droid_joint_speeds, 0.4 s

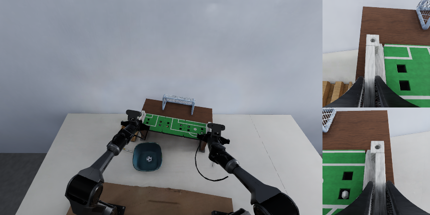R joints 25 80 -49 -68 28 86, 390 -221 247, 81 -10 -57, -13 -99 -2, 12. L joints -8 87 -63 22 17 -26, 444 194 244, 81 -10 -58, -13 -99 -1, 12. Camera -93 33 987, 66 4 -75, 7 -100 1

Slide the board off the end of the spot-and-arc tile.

[0.00, 0.00, 0.00, 0.00, 0.00, 0.00, 0.92, 0.00, 0.01, 0.00, 0.02, -0.01, -0.02, 0.66]
